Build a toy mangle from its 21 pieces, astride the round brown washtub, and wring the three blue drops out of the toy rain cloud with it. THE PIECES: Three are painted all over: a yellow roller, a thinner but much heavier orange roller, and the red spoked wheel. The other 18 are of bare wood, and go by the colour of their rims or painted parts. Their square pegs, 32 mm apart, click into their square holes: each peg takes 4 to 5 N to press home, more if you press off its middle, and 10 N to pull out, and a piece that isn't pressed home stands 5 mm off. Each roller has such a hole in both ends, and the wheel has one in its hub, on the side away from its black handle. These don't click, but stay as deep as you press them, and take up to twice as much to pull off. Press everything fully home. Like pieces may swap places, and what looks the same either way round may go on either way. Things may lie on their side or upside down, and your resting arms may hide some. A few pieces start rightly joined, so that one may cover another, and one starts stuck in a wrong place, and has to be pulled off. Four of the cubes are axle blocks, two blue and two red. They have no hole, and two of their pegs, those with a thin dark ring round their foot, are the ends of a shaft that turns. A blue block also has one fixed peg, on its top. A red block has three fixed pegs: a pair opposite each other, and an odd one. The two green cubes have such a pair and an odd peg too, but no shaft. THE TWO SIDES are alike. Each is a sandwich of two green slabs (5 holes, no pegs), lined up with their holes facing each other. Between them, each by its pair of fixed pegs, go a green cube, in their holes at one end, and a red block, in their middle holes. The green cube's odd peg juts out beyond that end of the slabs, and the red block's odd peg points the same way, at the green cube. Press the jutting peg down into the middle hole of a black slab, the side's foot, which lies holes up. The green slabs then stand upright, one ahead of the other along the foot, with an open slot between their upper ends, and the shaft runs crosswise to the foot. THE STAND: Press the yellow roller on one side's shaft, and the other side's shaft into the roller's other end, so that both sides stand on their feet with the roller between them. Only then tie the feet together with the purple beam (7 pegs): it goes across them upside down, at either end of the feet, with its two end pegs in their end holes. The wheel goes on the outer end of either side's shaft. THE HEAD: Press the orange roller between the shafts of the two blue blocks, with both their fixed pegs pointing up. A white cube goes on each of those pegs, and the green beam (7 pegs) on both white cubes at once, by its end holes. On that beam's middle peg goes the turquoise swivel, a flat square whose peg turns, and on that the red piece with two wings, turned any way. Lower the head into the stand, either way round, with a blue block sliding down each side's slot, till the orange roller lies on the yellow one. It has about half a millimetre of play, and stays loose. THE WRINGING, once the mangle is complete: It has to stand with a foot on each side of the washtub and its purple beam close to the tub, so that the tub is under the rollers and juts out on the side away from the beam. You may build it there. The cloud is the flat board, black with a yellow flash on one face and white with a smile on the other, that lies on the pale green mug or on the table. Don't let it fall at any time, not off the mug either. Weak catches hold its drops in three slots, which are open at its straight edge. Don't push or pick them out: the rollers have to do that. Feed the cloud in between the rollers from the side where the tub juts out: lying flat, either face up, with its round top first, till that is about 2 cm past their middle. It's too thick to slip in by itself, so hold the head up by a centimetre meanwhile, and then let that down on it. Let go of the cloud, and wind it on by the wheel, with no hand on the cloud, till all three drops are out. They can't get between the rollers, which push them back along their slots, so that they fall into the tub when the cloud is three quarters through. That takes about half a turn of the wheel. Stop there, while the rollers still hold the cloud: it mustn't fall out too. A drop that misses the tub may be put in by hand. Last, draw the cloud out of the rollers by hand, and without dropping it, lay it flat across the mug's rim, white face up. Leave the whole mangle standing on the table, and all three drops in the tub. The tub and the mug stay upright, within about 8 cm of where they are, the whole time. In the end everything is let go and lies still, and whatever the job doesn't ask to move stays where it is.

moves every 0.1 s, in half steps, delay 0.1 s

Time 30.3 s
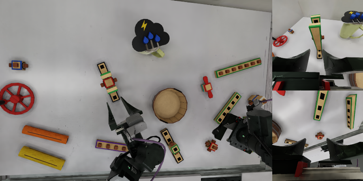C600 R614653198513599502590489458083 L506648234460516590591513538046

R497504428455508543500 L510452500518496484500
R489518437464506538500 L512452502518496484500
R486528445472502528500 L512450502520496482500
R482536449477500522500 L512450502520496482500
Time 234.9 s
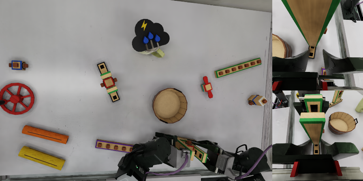C600 R579657186407528522523501597031 L563665187588546489493490401049

L455420530508502484500
L466420529496494486500
L480418530485484487500
L493428525486486489500
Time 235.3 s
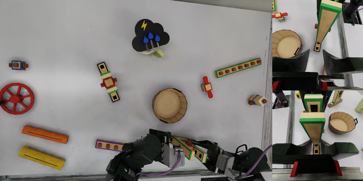C600 R579657186407528522523501597031 L556656193590543495499490400049

L501412537484478485512
L509400546482472480512
L508392553478464479509
L507386560477458481500
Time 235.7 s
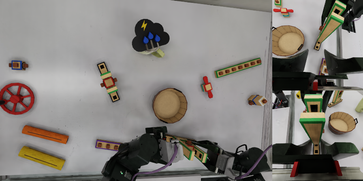C600 R579657186407528522523501597031 L553651196591542500511477403060

L506388559477456481500
L503390559474454481500
L500396557474452481500
L497398557472452480500
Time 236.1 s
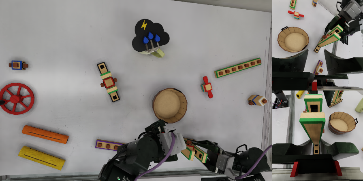C600 R579657186407528522523501597031 L553641202591539513529462412061

L495400553475452480500
L495398553477452478500
L492400551478450477500
L491400552476450475500
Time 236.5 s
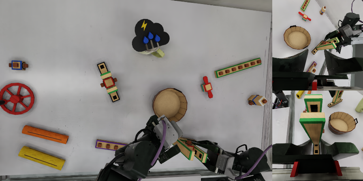C600 R579657186407528522523501597031 L552633207588540526545446429061

L487402551476450475500
L487402551479450475500
R500486500 L484406549479450475500
R500472500 L480408546480450474500
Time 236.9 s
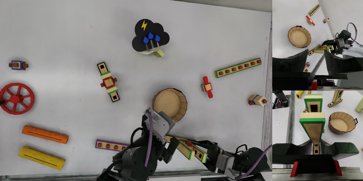C600 R579657186407528522523501597031 L550627212583541539556433451061

R500444510503502500490 L477412543482452475500
R498416524507502501490 L476416542486454476500
R495406535512502502490 L482422537492460478500
R495384547522502505490 L482426534495464481500
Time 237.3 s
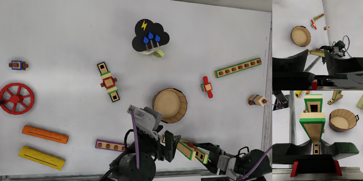C600 R580655185408532524527506596031 L546623215575543550560424475061

R492370551531502507490 L481428533498466480500
R494358552535504508490 L481428533498466480500
R492372548536500506490 L485428531502472481500
R493376541536500506490 L483430530504474483500
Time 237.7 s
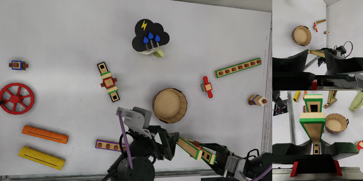C600 R580645189410533529532504595031 L544622216569546556560420492061

R492384535533500507490 L484432529505476484500
R492384532533500507490 L486432527507478485500
R491382534536500509490 L488432527510480485500
R489388532536498509490 L490432525511482486500
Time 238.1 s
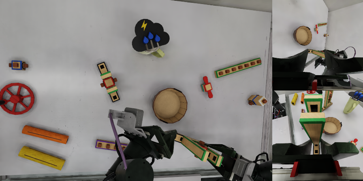C600 R581638192412533533536502593031 L541621217564549560559419503061

R490396528535498508490 L491432526513484487500
R488398527535496508490 L493432525514486486500
R487396525538496508490 L494432523516488487500
R485396524538494508490 L495432522516490487500
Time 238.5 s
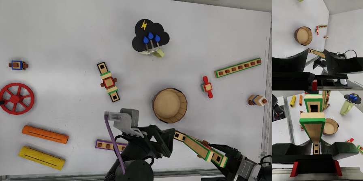C600 R582635193413533536539501592031 L540621218561550562558419509061

R485408521536492506490 L498434522519494490500
R486418520535490508490 L504436521522500489500
R488422518535490508490 L504436521522500489500
R485422519535490508490 L504434521522500489500
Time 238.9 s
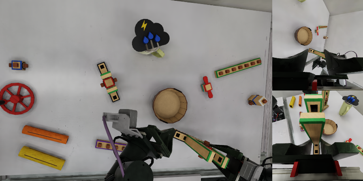C600 R581633193413533537540500592031 L539621218560550562557419511061

R485422519535490508490 L504434521523500491500
R486422517535490508490 L504436521523500491500
R486422520535490508490 L504436521523500491500
R486422520535490508490 L504434521523500491500
R486422517535490508490 L504436521523500491500
R486422517535490508490 L504436521523500491500
R486422520535490508490 L504436521523500491500
R486422520535490508490 L504436521523500491500
R485422519535490508490 L504436521523500491500
R486422517535490508490 L505438519522500489500
R486422517535490508490 L506446515519500492500
R486422520535490508490 L505464509512500495500
R485422519535490508490 L505484507507500498500
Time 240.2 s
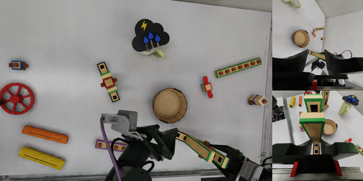C600 R581633193413533537540500592031 L540614220561544566554416505061

R486422517535490508490 L503492505
R486422520535490508490 L505492504
R485422519535490508490 L505492504
R486422520535490508490 L505492504
R488422518535490508490 L505494504
R485422519535490508490 L505492504
R485422519535490508490 L503494503
R485422519535490508490 L503494503
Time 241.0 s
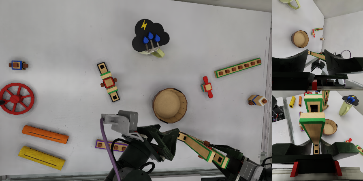C600 R581633193413533537540500592031 L540613220561542567554416504061

R486422520535490508490 L503496503
R486422520535490508490 L503496503
R488424518533490507490 L503496503
R488426518532490508490 L503496503
R486428517532490508490 L503496503
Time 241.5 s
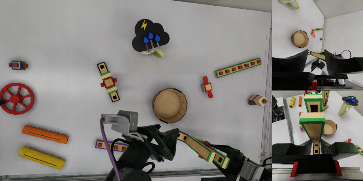C600 R581633194413533538540500592031 L540613220561542567554416504061

R487430515532490508490 L503496503
R487430515532490508490
R487430515532490508490
R487430515532490508490
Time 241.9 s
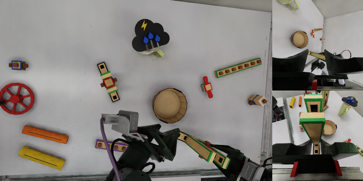C600 R581632194413533538540499592031 L540613220562541567553416503061

R487432515532490508490
R487436515531490507490
R490450512525492505490
R492464509517494504490
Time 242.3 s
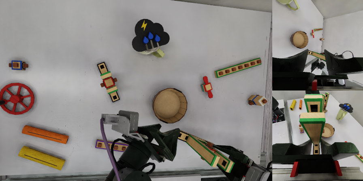C600 R581628195412529538538494592031 L540612220562541567553415503061

R494472508516494503490
R494472508516494503490
R494472508516494503490
R494472508516494503490
R497442513520500504490 L492504501494492498500
R500414518523508503490 L482504503490484497500
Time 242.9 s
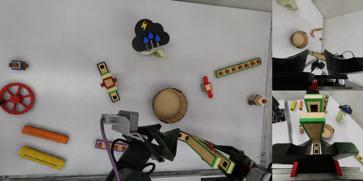C600 R580626195412527538538493592031 L540612221562541567553415503061

R505394519523516503490 L473506504484476495500
R507414516516518503490 L473506501482476493500
R513428516505526504490 L466508498479472494500
R519440518498532506490 L460508495479468494500
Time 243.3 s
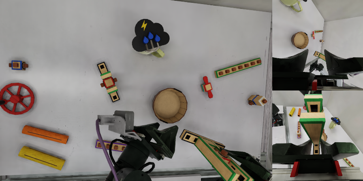C600 R580610197412518543540480589031 L538613222557543570552415510061

R522434521495538506490 L454510496477464494500
R522442518498534506490 L457512496480468496500
R525436520497540510490 L448522494477464497500
R530438527494546513490 L439530492473458498500
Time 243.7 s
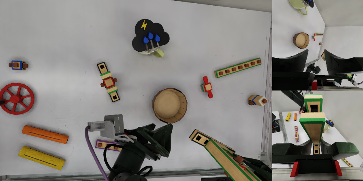C600 R581598198416514553550478584031 L534613222549546574548415521061

R528450526493542512490 L441528490476460498500
R532448534492548516490 L427540484473454501500
R535454542491554521490 L416550480471450504500
R533468551485558524490 L402566471467446509500
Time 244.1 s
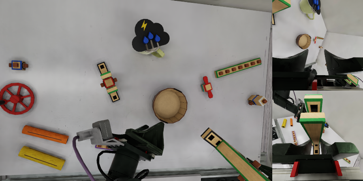C600 R582589199424509564562481576031 L528614222537551577542416535061

R534476556486560527490 L393578467466444513500
R534486553487554523490 L406580467469452513500
R531498559488552521490 L405586461468454517500
R526502563491552521490 L402588456469456522500
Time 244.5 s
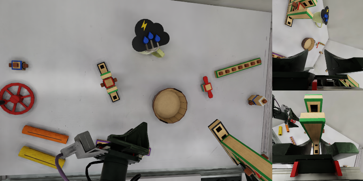C600 R584588204437510577576493564031 L518618219520559578536421550061

R523502560494550521490 L403584454472458521500
R517516561494550521490 L398584448473460524500
R517534561494552521490 L396582444473460527500
R515548561492550519490 L398582442472462528500
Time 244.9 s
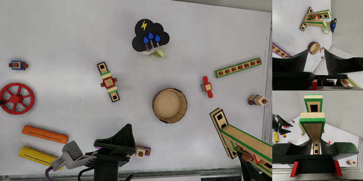C600 R583590209449512585586501551031 L508625215504566575533428561061

R513574557489550514490 L397582436472464531500
R514586553488550511490 L395582432472468534500
R512588546490548510490 L392580427472468537500
R516564537495540509490 L410566439475474531500
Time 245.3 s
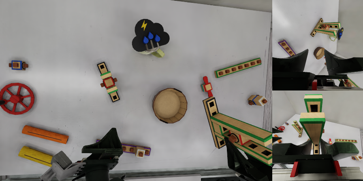C600 R581601215462517591593507537031 L498631209488571570533437570061

R520562529496540507490 L411564438476476532500
R519566524499538507490 L410564434475476534500
R513582519499538504490 L400570423471476538500
R514574517497532503490 L412558433475480534500
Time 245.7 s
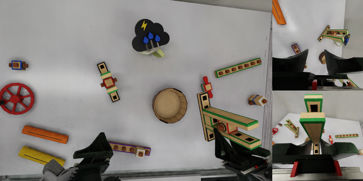C600 R580612218473521594596508526031 L490637204475573564534445576061

R520574511497532500490 L412556431475480534500
R524570509500534500490 L410556426472482537500
R522582502500534500490 L401560416470482540500
R523574503498530499490 L416552426474486535500
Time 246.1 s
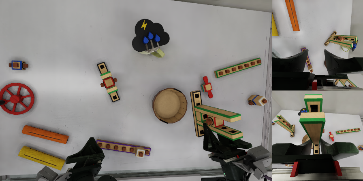C600 R579623218480526595598507519031 L482641198464573557535453581061

R530576498500530497490 L414550422471488538500
R533572494503530497490 L414550419469490541500
R533584488502530494490 L405554411465490546500
R532568490501526496490 L418546423468492539500
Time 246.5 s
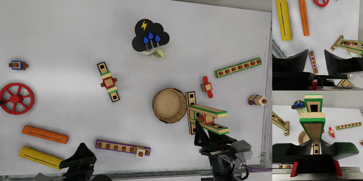C600 R579635217487530595599504513031 L474645192454573551536463586061

R535562492504526495490 L417542419467494540500
R539554493507524498490 L412544415465496543500
R539556490507524498490 L409548410462496544500
R536556491503520497490 L410548414462496544500
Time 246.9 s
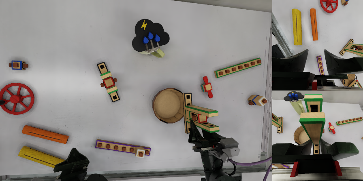C600 R580644216491530595600502508031 L466650185445570544538474589061

R537560489498518493490 L420542424465496539500
R537564486495516491490 L426540432466498535500
R537568484492514488490 L436534440470498530500
R536568481487512487490 L450526451477500525500
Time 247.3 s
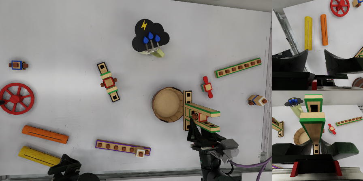C600 R580644217494524597600506505031 L458655178436567537539487591061

R538570479486510486490 L461524463481500520500
R537572476484510485490 L463526470483498517500
R537574476484510485490 L462530471485496516500
R537574476483508483490 L463530472486496514500
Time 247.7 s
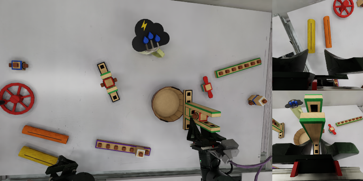C600 R580644218495522597600507504031 L454657177434566536541492591061

R537576476483508483490 L470528473487498513500
R537576474482508480490 L473528476485498511500
R539576475482508480490 L475530474485498511500
R539576475482508480490 L477528471485498509500
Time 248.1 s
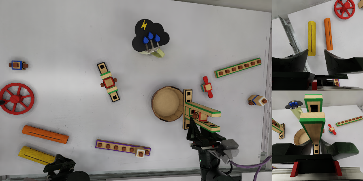C600 R580644218495521598600508503031 L452658178432564536541492591061

R537576474481508479490 L481526469485498509500
R537576474481508479490 L484522469486498507500
R537576474481508479490 L485522467485496506500
R537576474481508479490 L487524466485496506500
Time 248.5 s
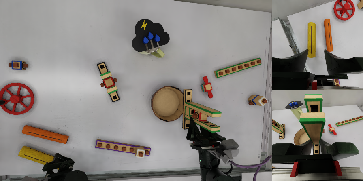C600 R580644218495521598600509503031 L451658179432563536541492591061

R537576474481508479490 L485524465485496506500
R537576474481508479490 L487524466485496506500
R537574474481508479490 L488524464485496506500
R536574475479506478490 L488524464485496506500
